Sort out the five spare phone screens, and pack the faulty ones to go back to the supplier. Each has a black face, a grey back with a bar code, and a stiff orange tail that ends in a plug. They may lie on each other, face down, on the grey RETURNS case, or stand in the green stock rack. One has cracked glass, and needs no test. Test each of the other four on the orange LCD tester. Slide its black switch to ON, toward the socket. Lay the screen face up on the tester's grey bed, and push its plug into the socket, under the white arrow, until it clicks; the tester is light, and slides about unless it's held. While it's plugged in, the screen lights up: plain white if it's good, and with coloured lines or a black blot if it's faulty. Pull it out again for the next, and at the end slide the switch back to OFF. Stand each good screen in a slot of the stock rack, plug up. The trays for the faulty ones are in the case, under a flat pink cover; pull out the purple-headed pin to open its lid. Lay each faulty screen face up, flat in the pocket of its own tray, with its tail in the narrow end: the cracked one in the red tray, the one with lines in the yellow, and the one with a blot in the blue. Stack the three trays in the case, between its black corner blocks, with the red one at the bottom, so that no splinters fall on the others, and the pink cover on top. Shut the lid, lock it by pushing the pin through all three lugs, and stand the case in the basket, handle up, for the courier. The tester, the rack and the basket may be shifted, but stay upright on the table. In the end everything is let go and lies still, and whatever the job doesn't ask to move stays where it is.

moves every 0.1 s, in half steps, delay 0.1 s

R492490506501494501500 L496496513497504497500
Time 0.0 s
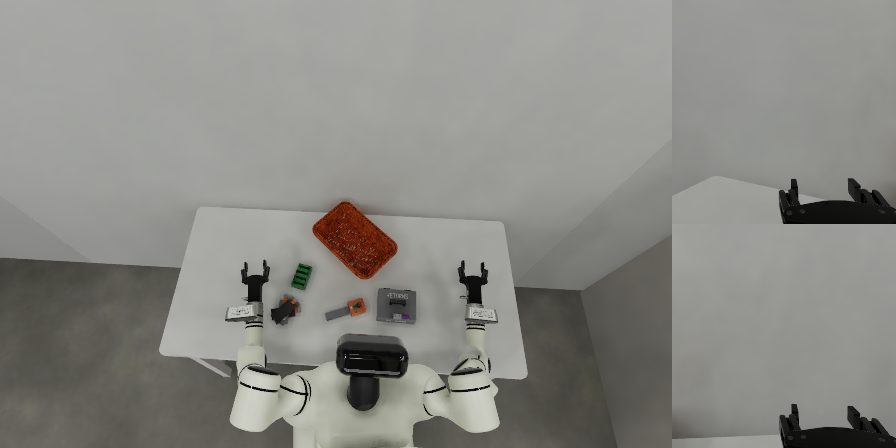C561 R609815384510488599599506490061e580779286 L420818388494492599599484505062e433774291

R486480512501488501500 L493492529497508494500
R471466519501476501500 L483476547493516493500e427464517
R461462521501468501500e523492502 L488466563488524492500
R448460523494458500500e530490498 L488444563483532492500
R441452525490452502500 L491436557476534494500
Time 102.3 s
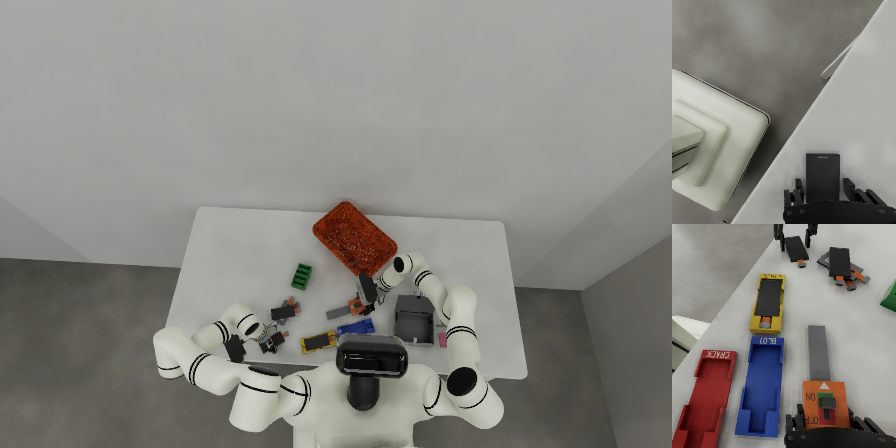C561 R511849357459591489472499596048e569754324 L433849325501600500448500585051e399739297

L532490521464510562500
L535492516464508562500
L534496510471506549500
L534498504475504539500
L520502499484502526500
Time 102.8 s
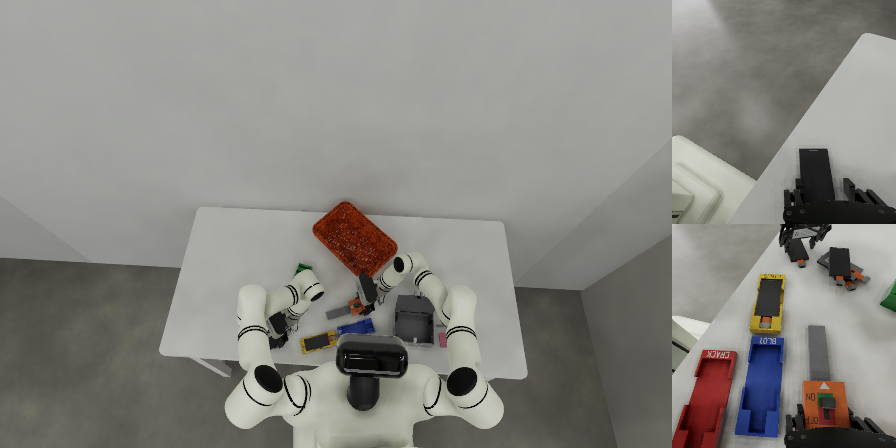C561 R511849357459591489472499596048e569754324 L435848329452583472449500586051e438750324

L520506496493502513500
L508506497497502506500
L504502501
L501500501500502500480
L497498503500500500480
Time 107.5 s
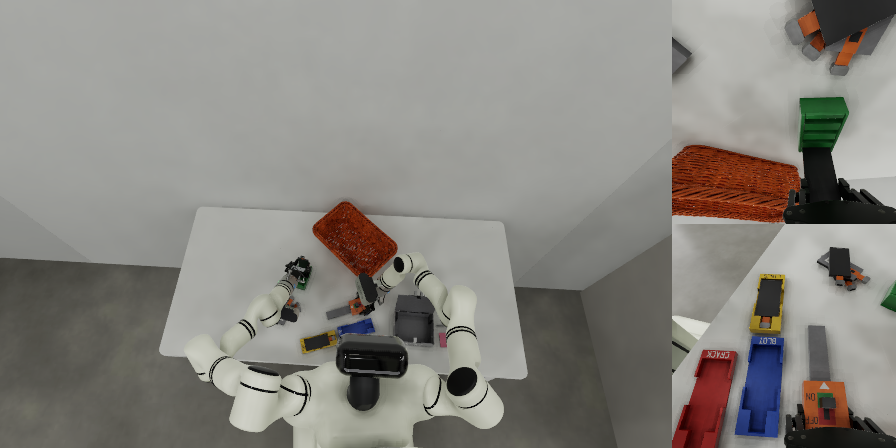C561 R511849357459591489472499596048e569754324 L460831392523564573404500530039e410759294

L501512499
L501512501e511514491
L500514503
L503512497
L501504499
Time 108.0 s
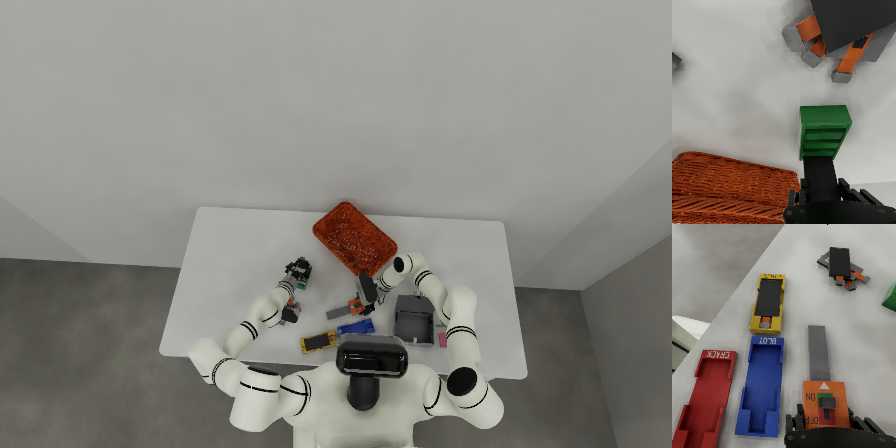C561 R511849357459591489472499596048e569754324 L460834392523564573404500530039e412762293

hold
hold
hold
L500500500500498500516
L500500500500498500516
L501500499500500500512
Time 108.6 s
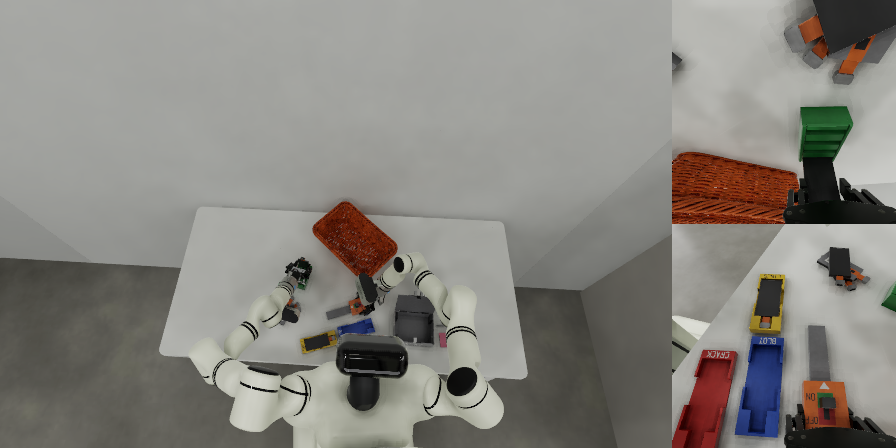C561 R511849357459591489472499596048e569754324 L460834392522564573404500529046e412762293

hold
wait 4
L500502500
L495488487
L492476473
L480484457492512514500
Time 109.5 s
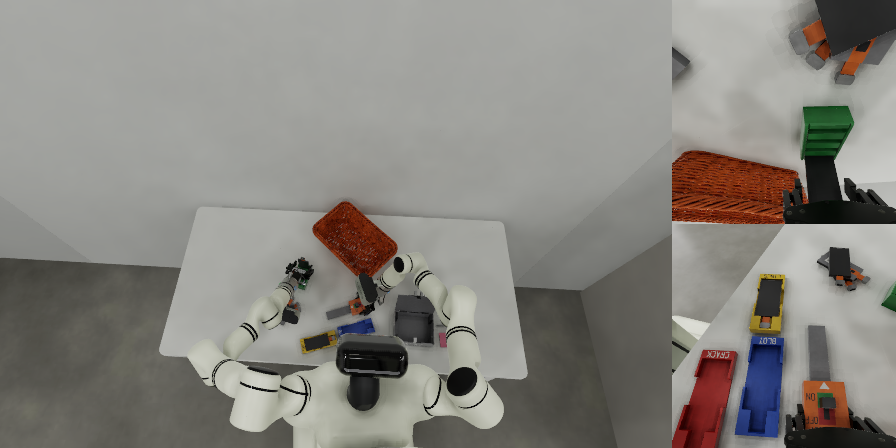C561 R511849357459591489472499596048e569754324 L461833391523564573404501529053e410760294

L471496446484524526500
L458498442476544540500
L452502437468560549500
L444492448469566548500
L455484458470570541500e546342606
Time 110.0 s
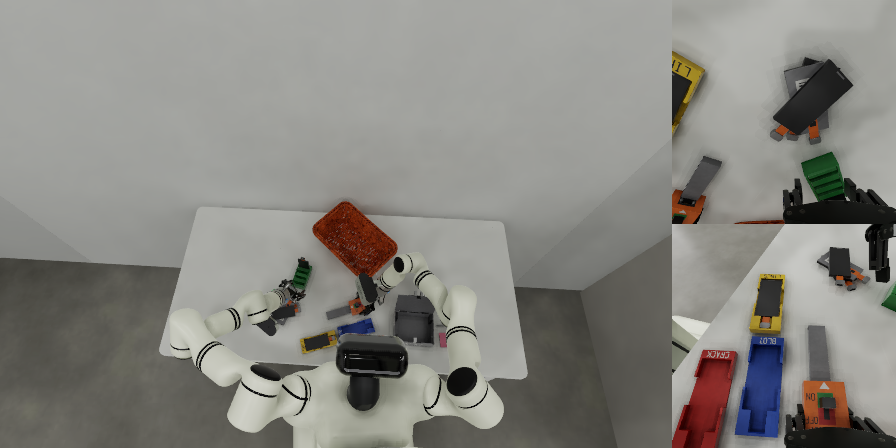C561 R511849357459591489472499596048e569754324 L454837369523586545426486565053e401736306

L463482463470570529500e542408561
L471494443463574523500e524472527
L468510423462568517500e506506505
L478514412464560510500
L492524432475534501500
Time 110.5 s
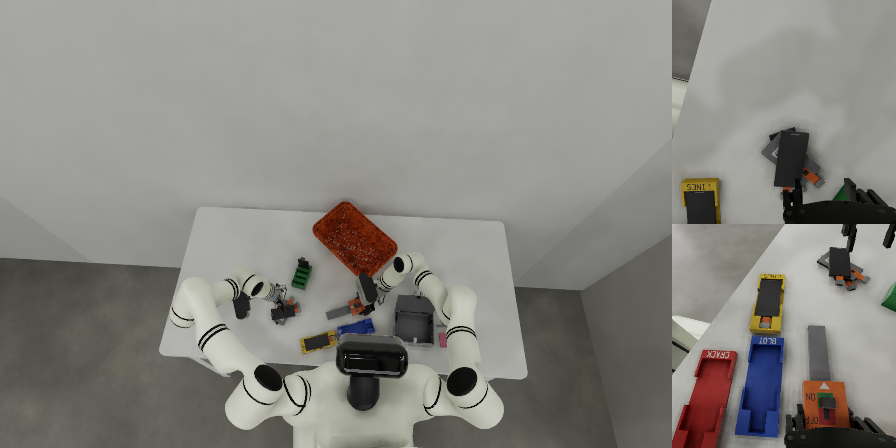C561 R511849357459591489472499596048e569754324 L443837355516598508482495598053e407721318

L496530472490504499500
L501518496e492528488
L501506499e491520489
L494504495
hold
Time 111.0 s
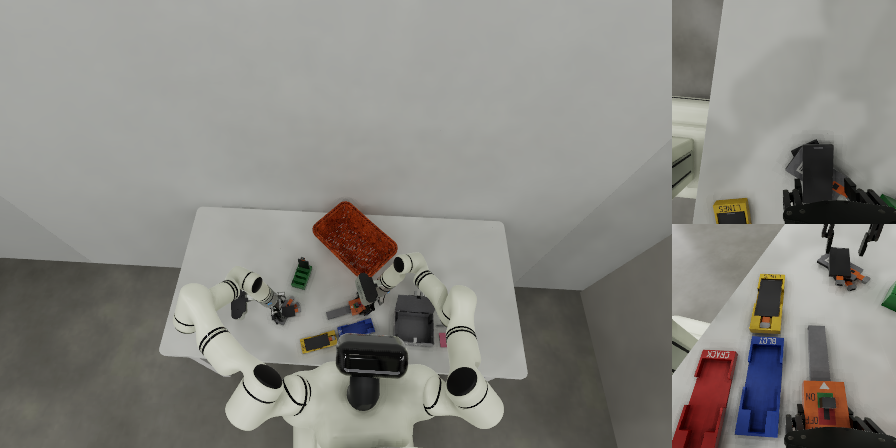C561 R511849357459591489472499596048e569754324 L443841352517599503484499599053e406726317

hold
hold
L501510501
L501522499
L501526499
L500526500500498500500e501534490
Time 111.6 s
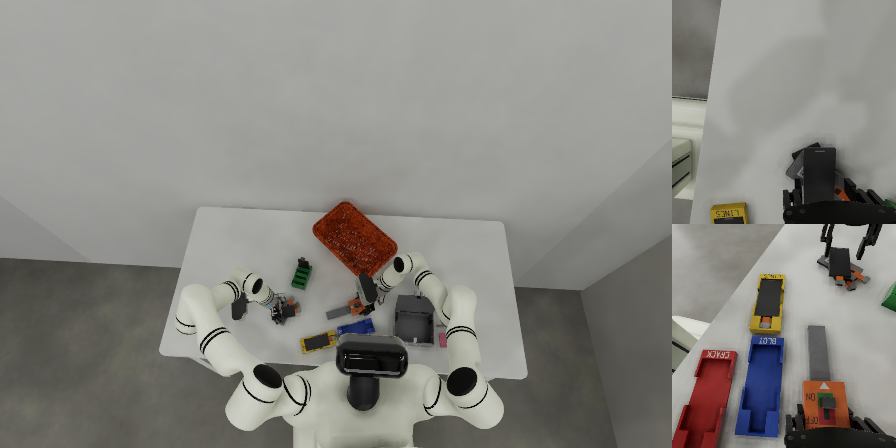C561 R511849357459591489472499596048e569754324 L443844352517599504484499599053e406727316

L501516501e498526490
L498510490
L498502496499500499478
L500500500500500500478
L500500500500500500485
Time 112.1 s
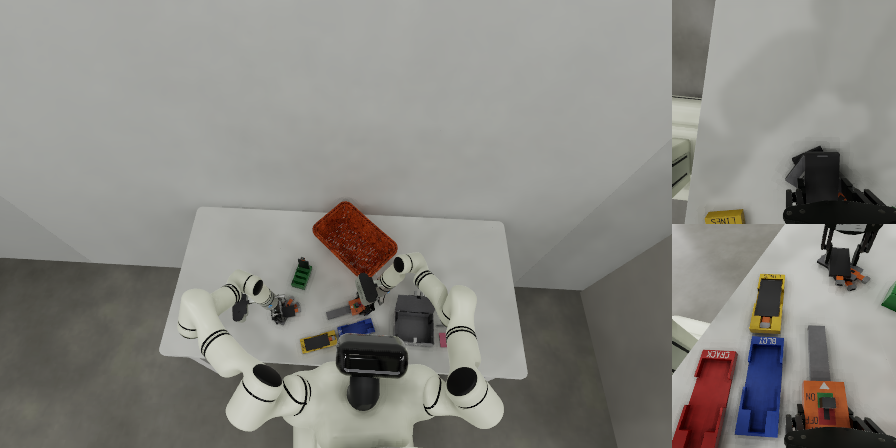C561 R511849357459591489472499596048e569754324 L443846352517598504482499598040e406731315

L501500499500502500492
L501500499500500500492
L500500500500498500492
hold
hold
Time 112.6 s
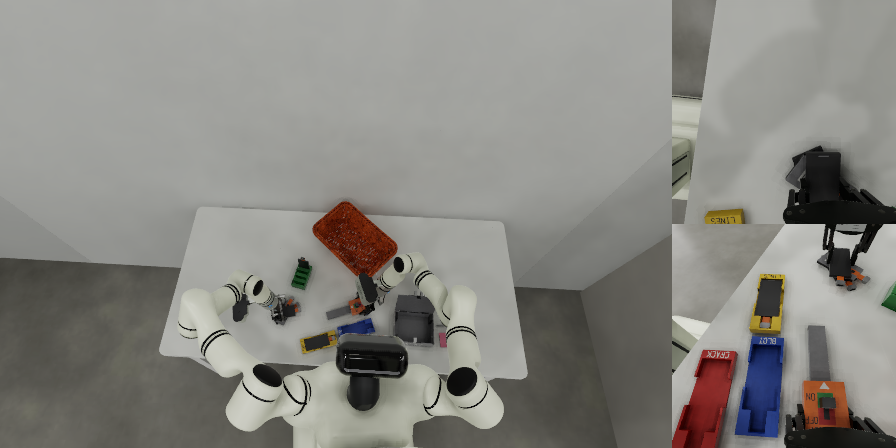C561 R511849357459591489472499596048e569754324 L443846352517598504483499598039e406731315

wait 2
L506488500
L510476501
L541472503
L571476500500498500490
L608486499501496499490
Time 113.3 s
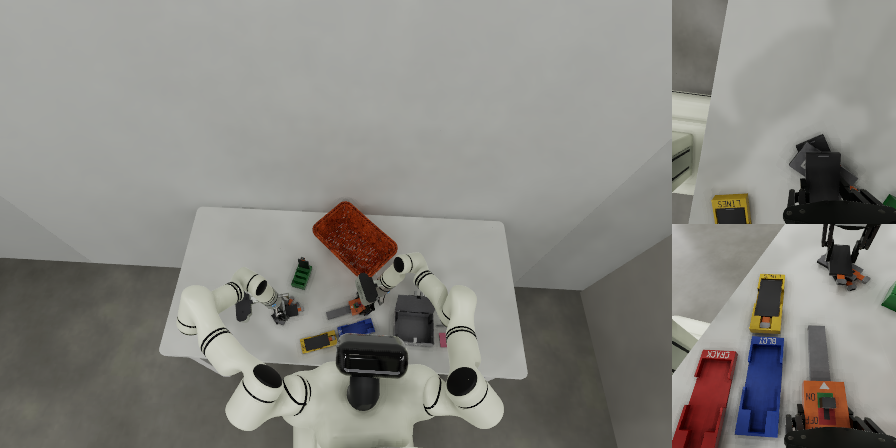C561 R511849357459591489472499596048e569754324 L448842351517599504480500598039e408729317

L622496498501494499490e557522539
L630498498501496499490e564534537
L623500494500496500490
L603504492500500500490
L585506494501500499490
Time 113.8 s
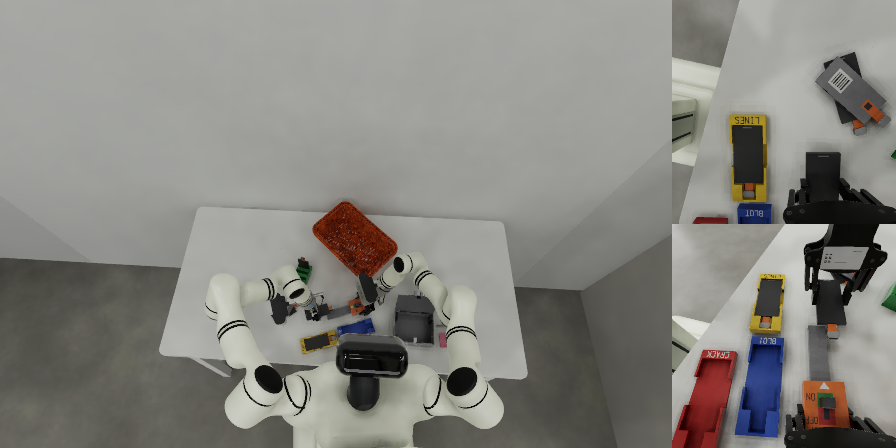C561 R511849357459591489472499596048e569754324 L476842350516599505472500596039e421733326

L551512495
L531516499
L516520504e515530495
L516520504e512530492
L506514497
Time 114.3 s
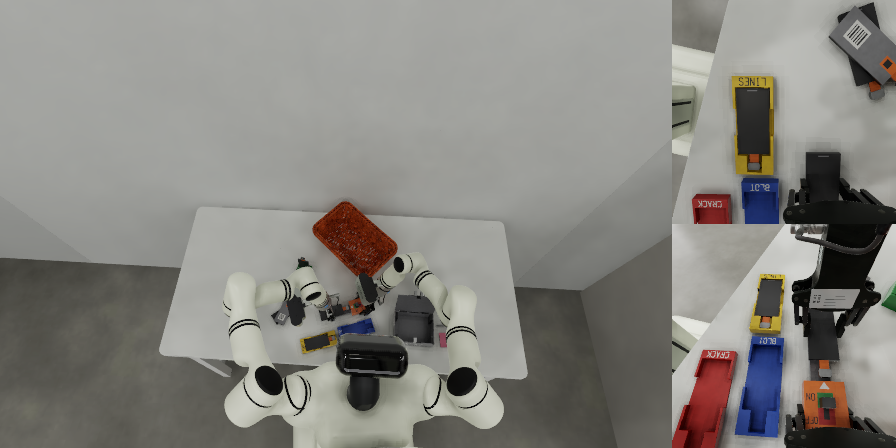C561 R511849357459591489472499596048e569754324 L486845351517598506472499596039e430738328

L503504497
hold
hold
L507502501
L514504502
L519502504
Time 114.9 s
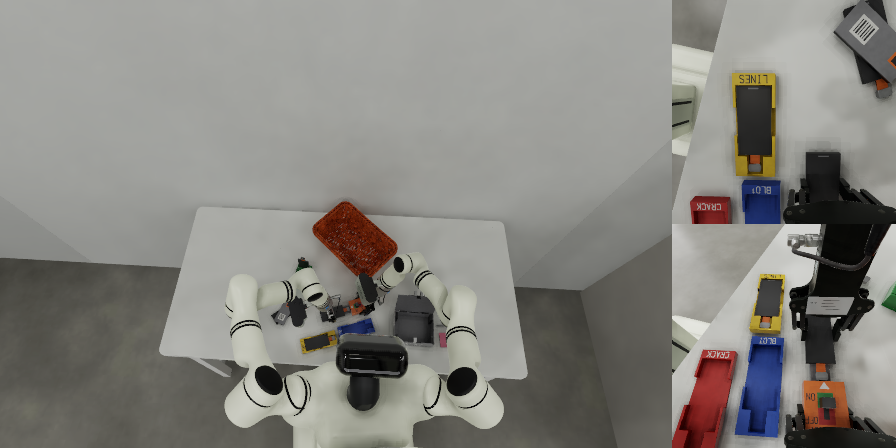C561 R512849357459591489472499596048e570754324 L487846350517598505472499596039e431740328

L520500505
L523500505
L524500506
L520500505
R496498499 L517500502
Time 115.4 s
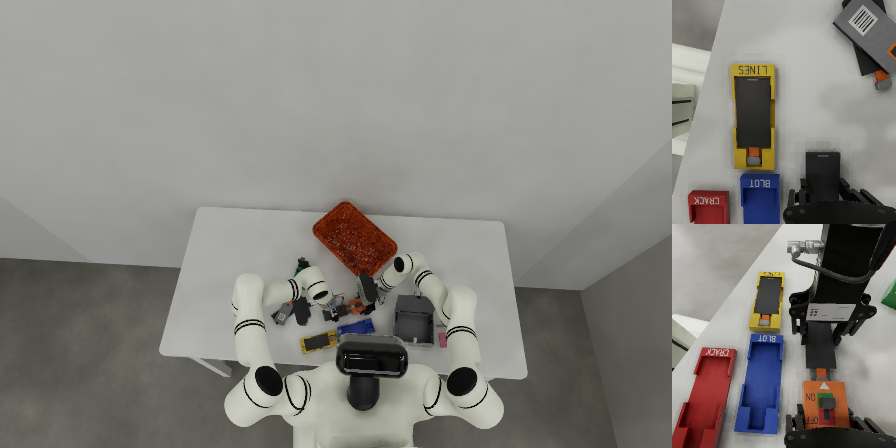C561 R512849357460591489473499596048e570754324 L489847351515599505472499596039e434740329

R494498497 L516498501
R494498497 L516498501
R494498497 L514500502
L506500503
L506500503
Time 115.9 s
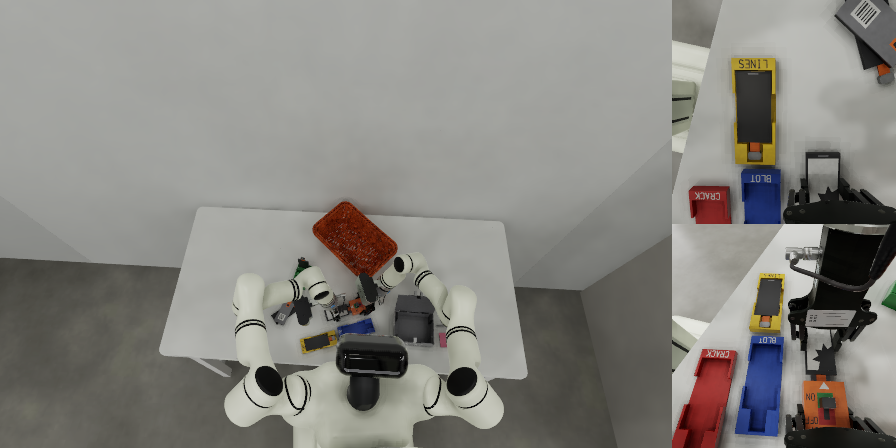C561 R512849357459591489473500596048e569754324 L491847351516599505472500596039e435740329

L504500501
L496498499
L486498495
L477500495
R503502503 L470500494
R506502503 L466502493
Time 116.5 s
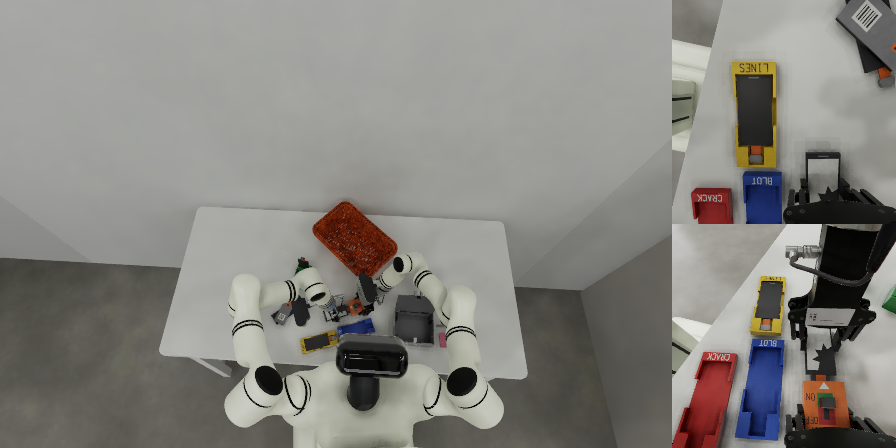C561 R510848356458590488472500596048e569754324 L489846351518598506472499596039e431740328

R510504504 L460502493
R504502501 L476488497
L487476499
R501502499500500500514 L494482500
R501502499500500500513 L496494502e494504497
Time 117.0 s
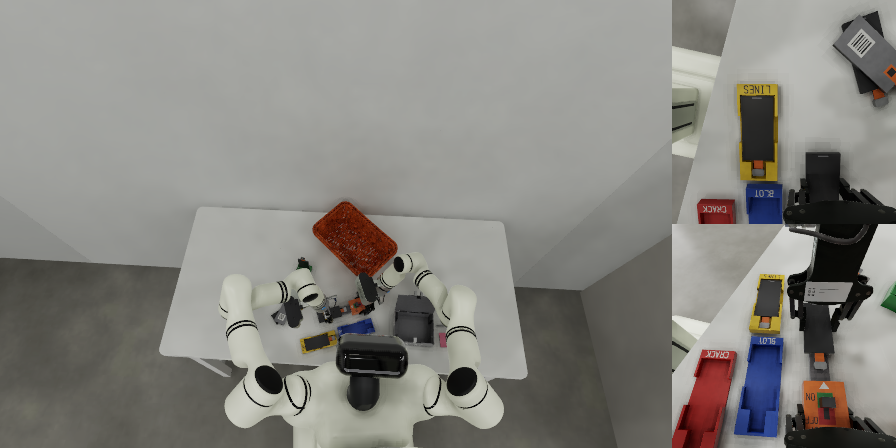C561 R511849357459591489472499596049e569754324 L484844349517598505472500596039e427738327

R501500499500500500511
L497502497
hold
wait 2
R499500501
hold
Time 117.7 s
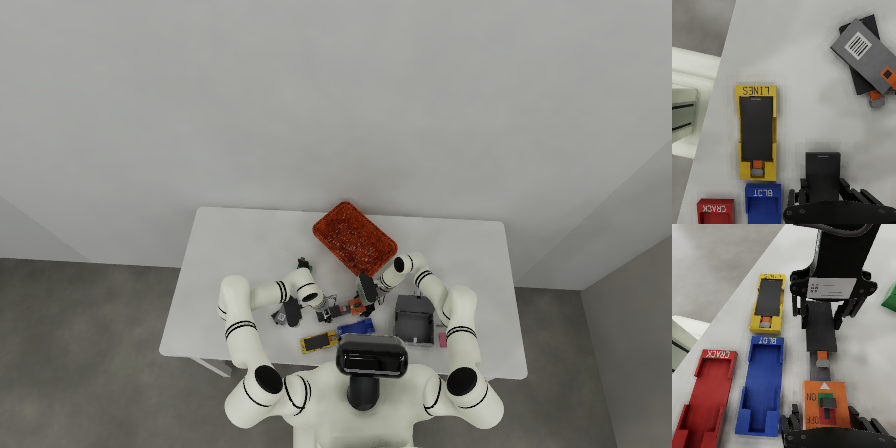C561 R512849357459591489472499596060e570754324 L484843349517598506472499596039e426738327

R502484504
R504470507 L501500501
R507462507 L492490506
R506458505 L481482512
R490462505 L504484498501500496490
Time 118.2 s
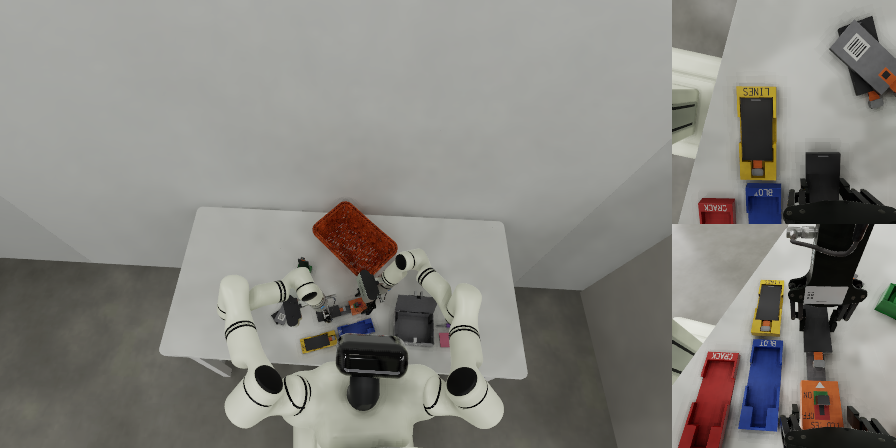C561 R512843357459591489472499596060e573752325 L483842350517598505472500596039e426738327

R475468504 L536490479503500491490
R500460503 L582494456504504487490
R535452503 L604500444504504487490
R562450506 L604500444502506486490
R567448502 L586500452502506489490
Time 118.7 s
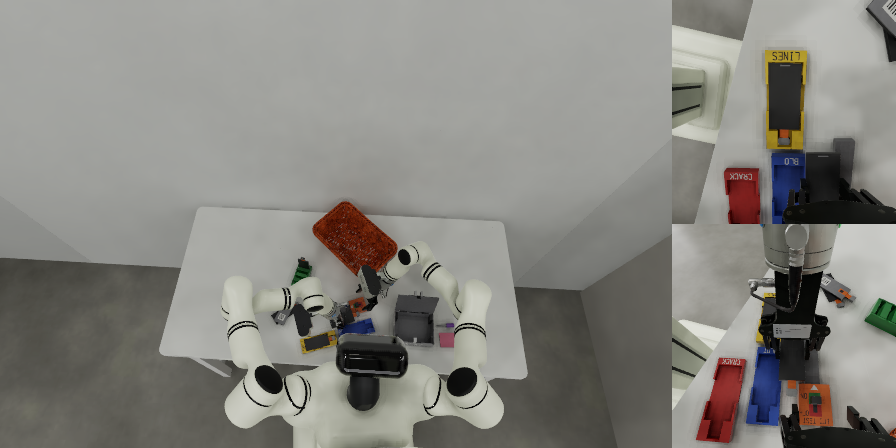C561 R516832358459591489471499596060e579747326 L500840341527596508472500596039e429741327

R554460501 L553506470503504494490
R540474499 L533512479501504496490
R518488498 L512520492
R508496500 L504524498
R500498500 L501514501
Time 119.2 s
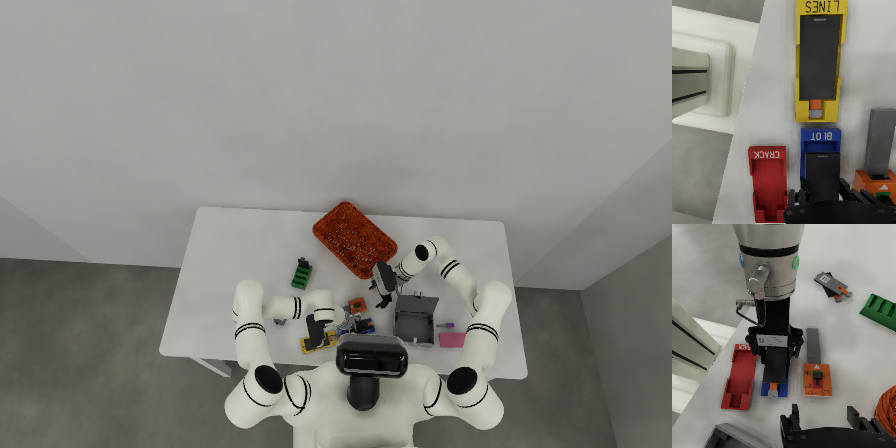C561 R524826357459591489472499596060e587744324 L508843336530595508474500597039e434746326

L503504500
hold
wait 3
L499502499501500499490
L496502499501500496490
L494504497
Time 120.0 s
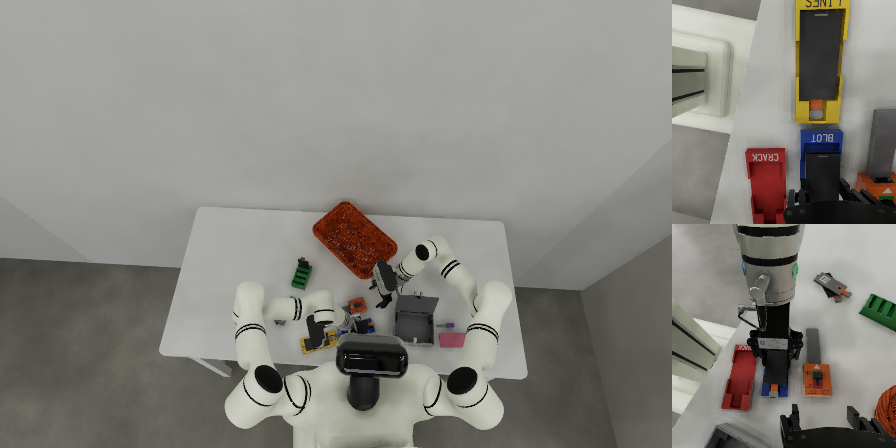C561 R524826357459591489472499596060e587744324 L508844336531595509474500597039e434747325

L494506500
L497506500
L499506499
L496506499500500503490
L494506497e504512493
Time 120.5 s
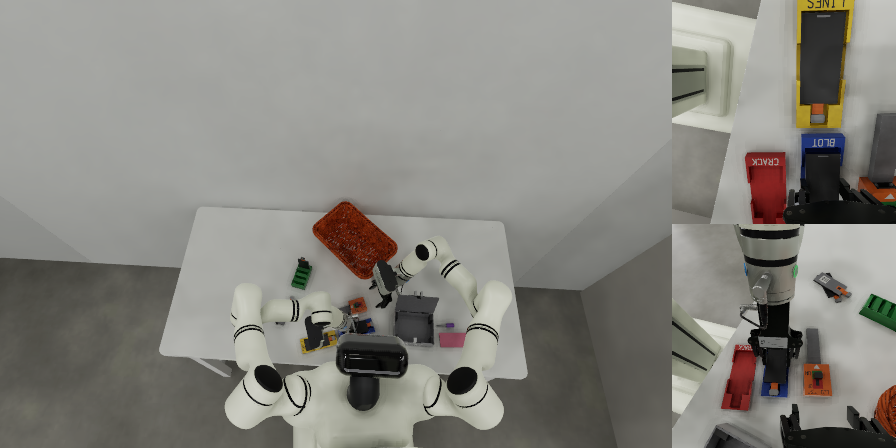C561 R524826357459591489472499596060e587744324 L507846336532594509474500597039e433748324

L494506497497500506490e505512494
L493506496496500507490
L498506496497500509490
L500504500497500509490
L503504500497500509490
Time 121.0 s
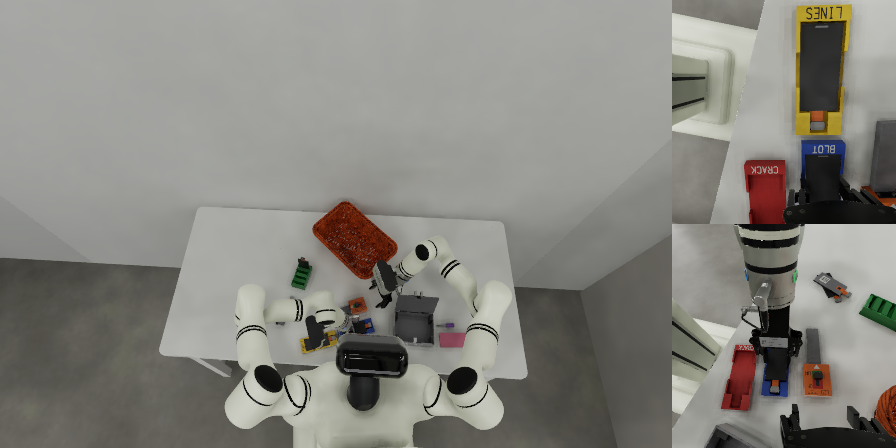C561 R524826357459591489472499596060e587744324 L506847336526596507474500597039e435749324

L503504500497500509490
L503504497497500509490
L500500500500500500490
L500500500500500500490
L496502502
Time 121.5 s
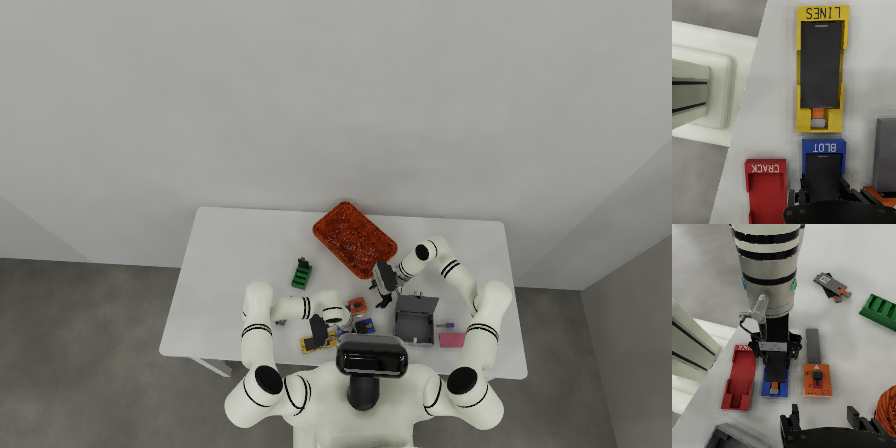C561 R524826357459591489472499596060e587744324 L506848336521598506474500597039e440749326

hold
hold
L499502499500500503490
L499504499499500504490
L499504499
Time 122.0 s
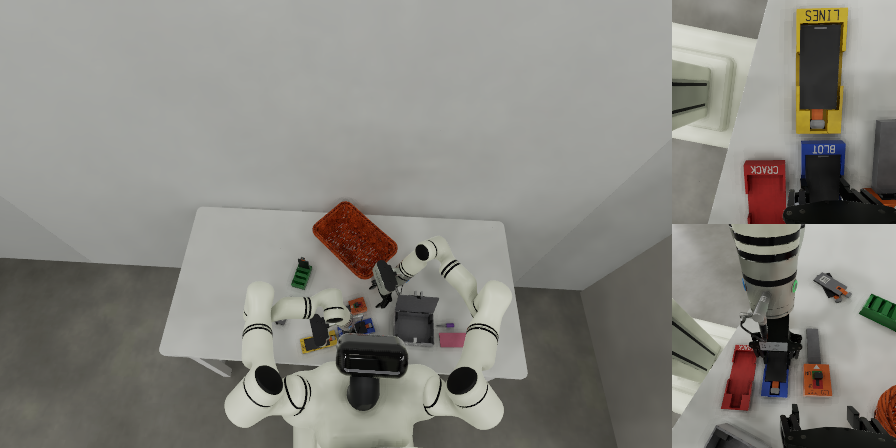C561 R524826357459591489472499596060e587744324 L506848336520598506474499597039e440749326

hold
L500500500
hold
L500498500
hold
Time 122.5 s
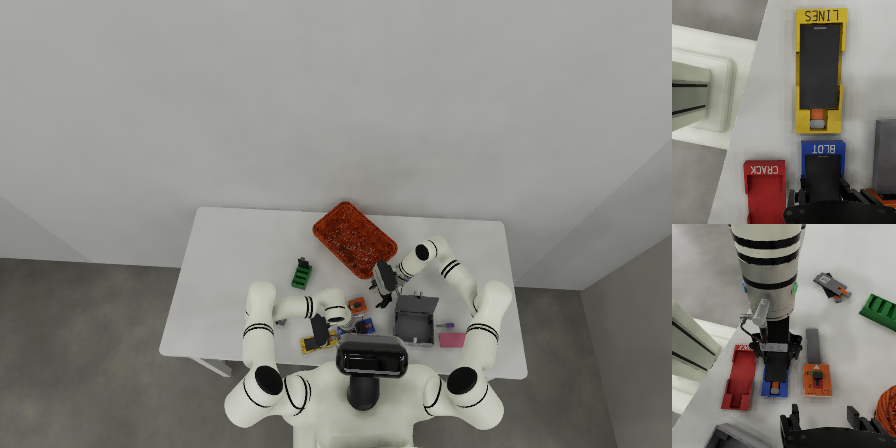C561 R524826357459591489472499596060e587744324 L506848336519598506474500597039e441749326

hold
L500498500500500500514
L500498500500500500511
L500500500500500500508
hold
hold
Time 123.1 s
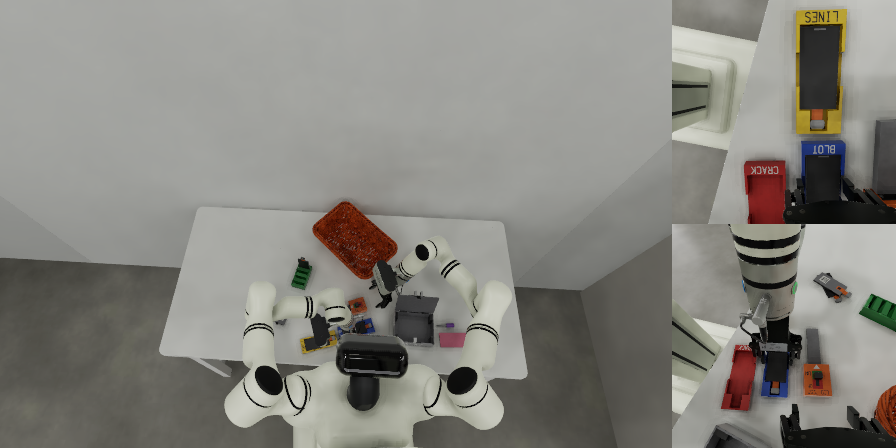C561 R524826357459591489472499596060e587744324 L506848336519598505474500597049e441748326

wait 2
L501500501
L503488503
L503476503
L492464506
L479458508
L446466520503484500505
L418476530504470498505
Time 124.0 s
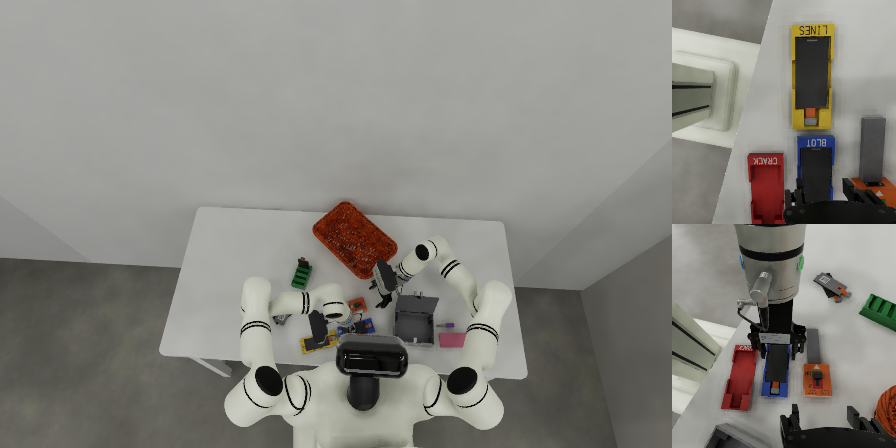C561 R524826357459591489472499596060e587744324 L503840337520598506470500595051e435744326

L385490541506456500500
L372498550507444498500
L363504550507442496500
L363502547508442494500
L363502545507440493500
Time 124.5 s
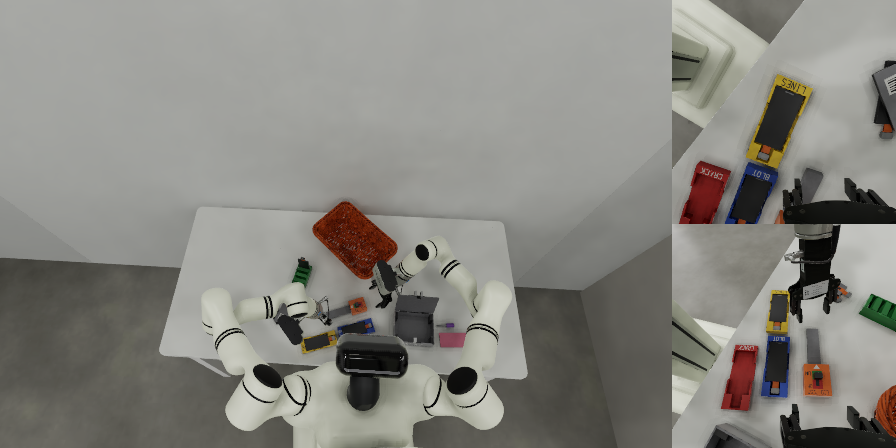C561 R524826357459591489472499596060e587744324 L473838350517596521430497571054e413741316

L367504543507442490500
L382508535507456493500
L399512526504470496500
L443518515501486499500
L473526508
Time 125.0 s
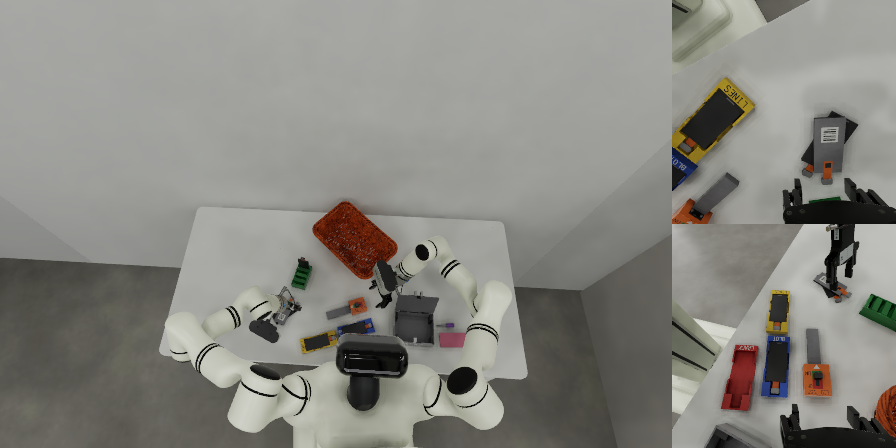C561 R524826357459591489472499596060e587744324 L449840358515594531411499545054e400739303

L499518501
L503508497
L501502496
hold
hold
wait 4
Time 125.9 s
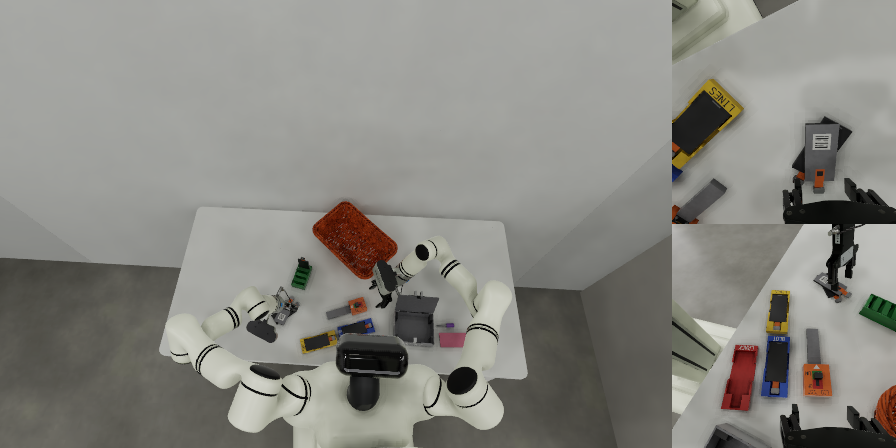C561 R524826357459591489472499596060e587744324 L447842358514594531410499544054e400740302

L498512496
L496522493499498499500
L497526494
L500524500
L501516501
L501506501
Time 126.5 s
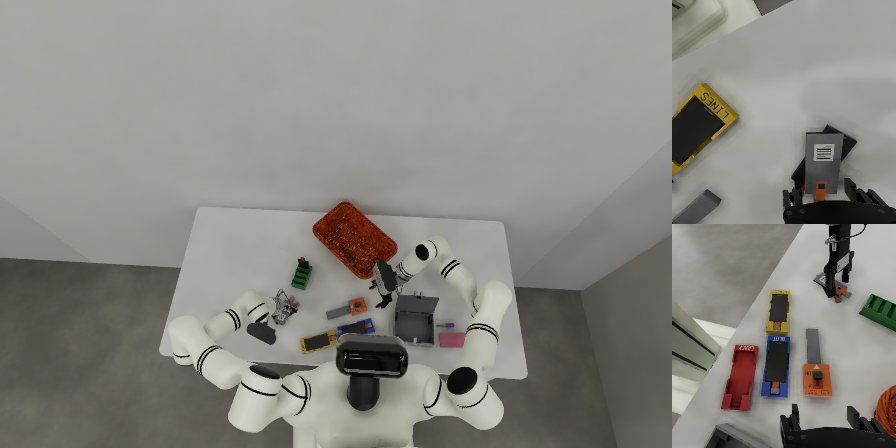C561 R524826357459591489472499596060e587744324 L446847358514594531410500543054e401743302

L503500500500500500478
L501500499500500500478
L500500500500500500485
L500500500500500500492
L500500500500500500492
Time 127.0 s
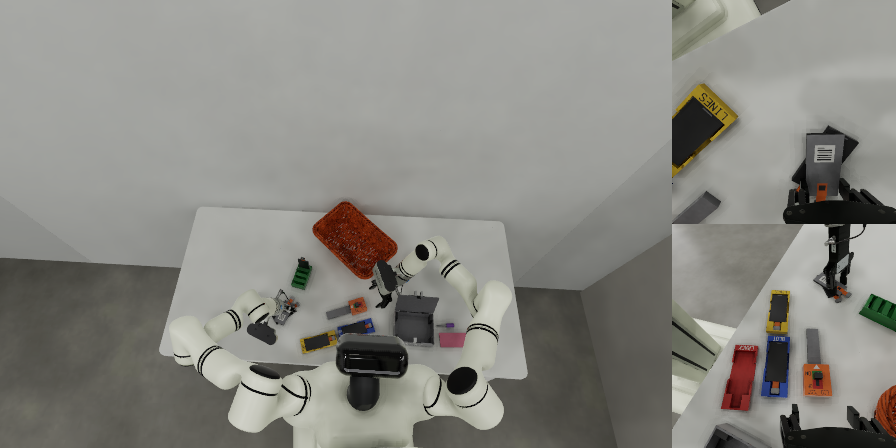C561 R524826357459591489472499596060e588744323 L446847358514594531410500543040e401743302

L500500500500500500492
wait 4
R488488486503498506500 L500486503
R474476473505496513500 L500472506
R467460462521488542493 L521456501496490480490
R463448455535482568493 L539448490492482462490
R475452444540488575495 L553438478481476444490
R490478464520500543500 L532458486486482462490
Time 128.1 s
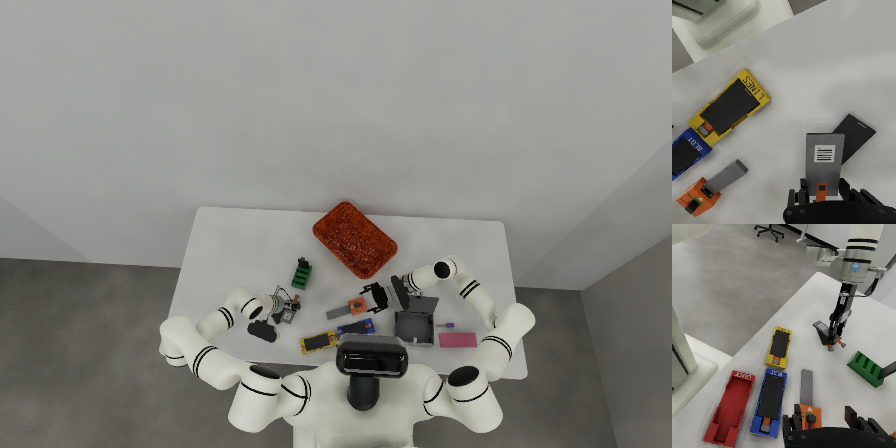C561 R513814348425567500466461586054e599754305 L455837355535590525410525536039e398739299

R484476461521500545500 L539450487481474453490
R463448457548494566500 L566432474469474436490
R461448436548500578500 L576426462456468427490
R462448441545508572500 L585424459449476428490
R464448448541512565500 L585424459445482430490
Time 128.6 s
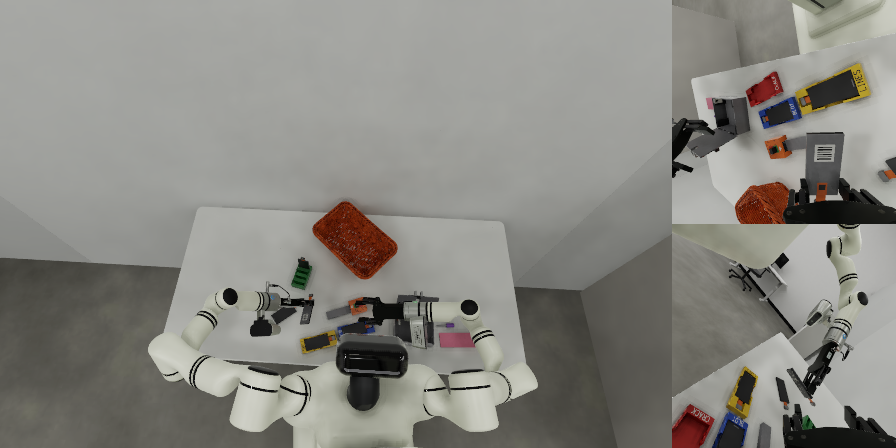C561 R507804338404523513490423563054e598771279 L469822351569571516428569506039e396741293

R463460466529510546500 L585420464447490434490
R461472483515508531500 L584422466445494435490
R463482499508504515500 L573432472453498448490
R465492503 L561442475460502458490
R477498504 L542460482473504470490
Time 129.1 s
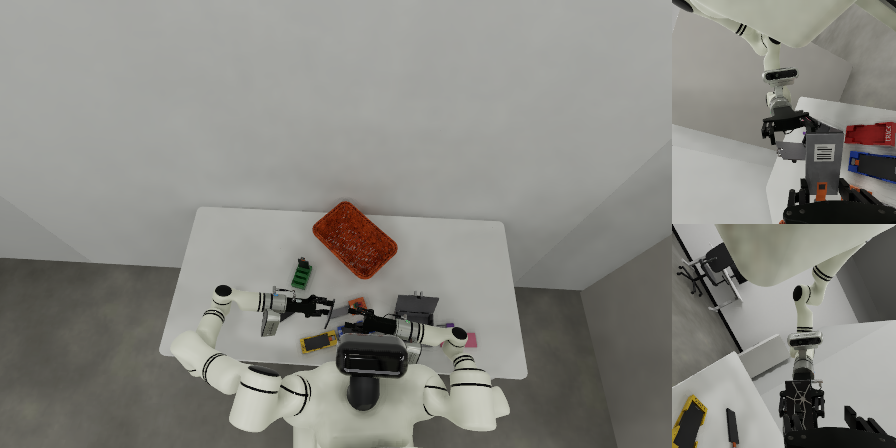C561 R499796332402491520518413547054e583780269 L487804342596529499473589463039e405753297

R492500500 L528474485482504481490
Re513496501 L514486491491502492490e507502510
Re513496501 L506494497
R503502503
hold
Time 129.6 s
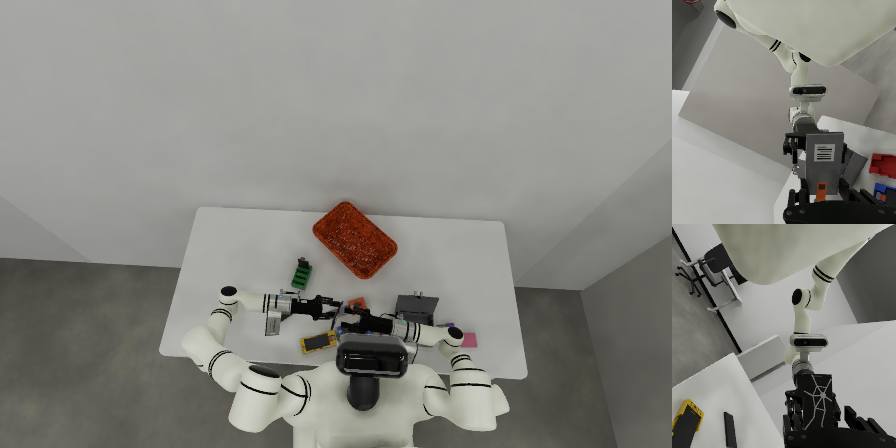C561 R497796332402491520518413547054e583780269 L492799339598517495482586453039e409756299

hold
hold
hold
hold
hold
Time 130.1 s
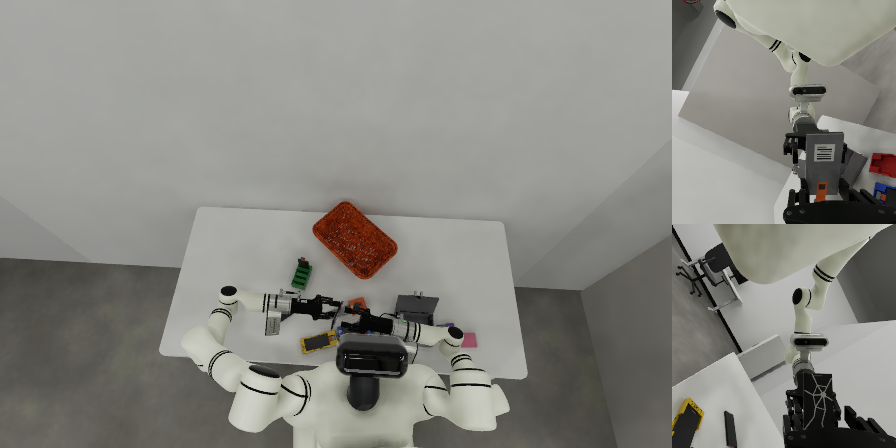C561 R497796332402490520518413547054e583780269 L492799340598518495482587453039e409755300

hold
R490498502
R480498506
R478496506
R479496505497500500500
R480498504
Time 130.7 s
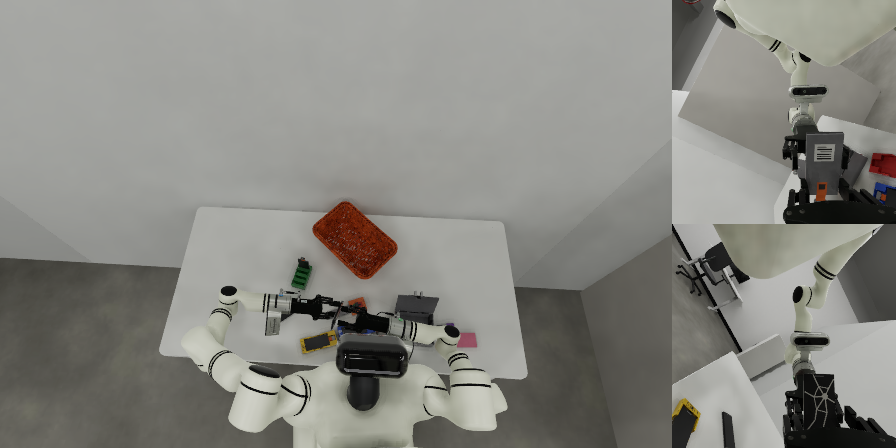C561 R493796334402491520518413547054e582780270 L492799340598518495482587453039e409755300

R480498504
R487498502e509498505
R496498499e513496504
R504502501500502500477
R501502501500502500477
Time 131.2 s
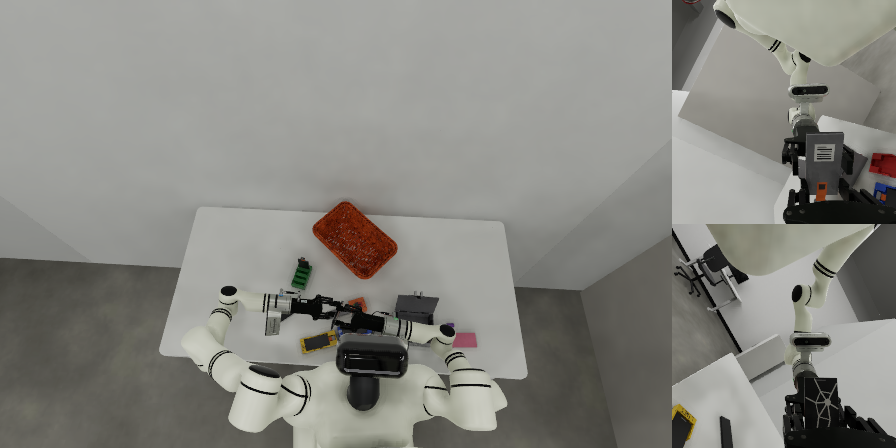C561 R490795334403491520518414547050e582780271 L492799340598518495482587453039e409755300

R500502500500500500485
R500500500500500500492
R500500500500500500492
R500500500500500500492
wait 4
L500500500500500500516
L500500500500500500516
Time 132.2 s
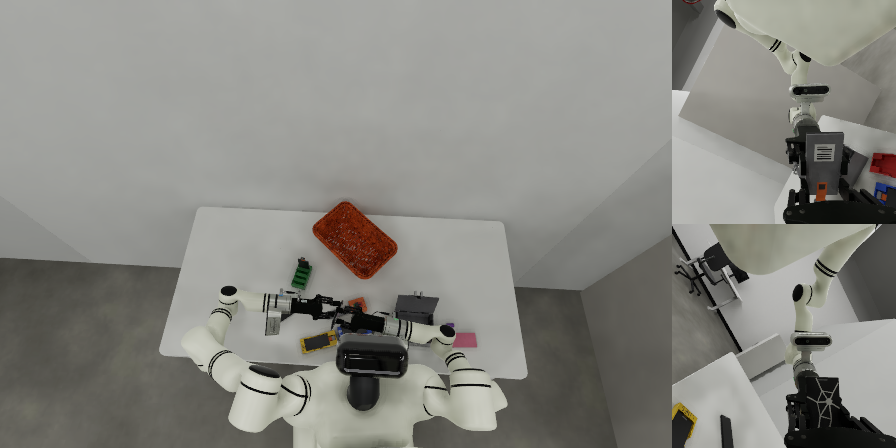C561 R490796334403491520518414547040e582780271 L492799340598518495482587453042e409755300

L500500500499500499512
hold
hold
hold
hold
